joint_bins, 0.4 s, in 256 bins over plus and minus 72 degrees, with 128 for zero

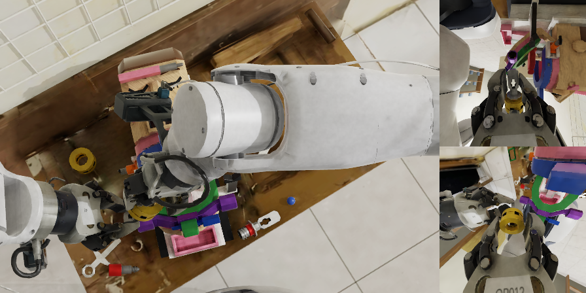R joints -15 -62 -3 -101 55 54 29, 330 65 321, -7 49 -87, 0 -87 -49, 50. L joints 14 -39 22 -103 -148 33 16, 323 103 265, -10 -60 -80, 99 -3 -10, 23. Camera 175 1 1114, 25 -6 -97, -25 -97 0

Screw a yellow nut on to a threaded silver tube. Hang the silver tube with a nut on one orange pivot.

131 129 124 128 234 107 36 97 128 128 128 128 128 128 128 17
